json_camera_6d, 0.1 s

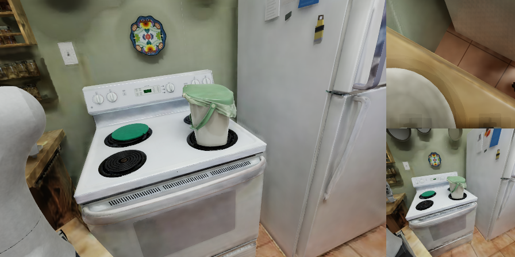R -756 113 892, -3 85 52, 75 36 -56, 40. Camera 438, -9 -90 -43
{"arm": {"position": [-0.756, 0.113, 0.892], "rotation": [0.663, -0.370, 0.651, 0.748, 0.364, -0.555], "gripper": 0.040}}

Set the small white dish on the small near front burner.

{"arm": {"position": [-0.757, 0.119, 0.898], "rotation": [0.663, -0.373, 0.649, 0.747, 0.379, -0.546], "gripper": 0.041}}
